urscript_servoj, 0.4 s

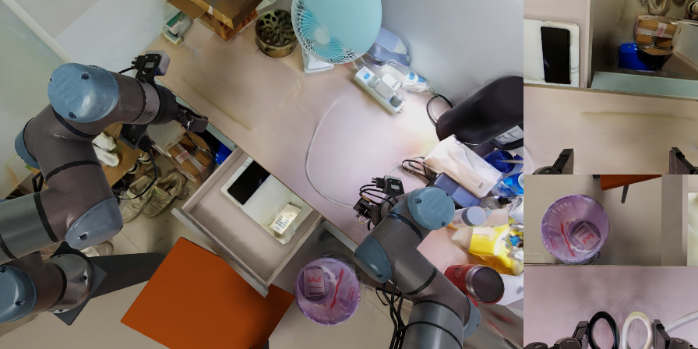R joints 77 -64 103 -129 -90 -5, 601 -308 46, 0 1 -100, 12 99 1, 61. L joints 61 -94 118 -137 -78 -23, 545 217 242, 44 -2 -90, 4 100 0, 88. Camera 384 -91 874, 19 13 -97, 55 -84 0
servoj([1.3399, -1.1184, 1.8057, -2.2465, -1.5652, -0.0940]) # right
rq_move(78) # right
servoj([1.0638, -1.6454, 2.0645, -2.3881, -1.3699, -0.4083]) # left
rq_move(0) # left

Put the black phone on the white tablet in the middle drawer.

rq_move(195) # right
servoj([1.1880, -1.9737, 1.9980, -2.0286, -1.3962, -0.3241]) # left
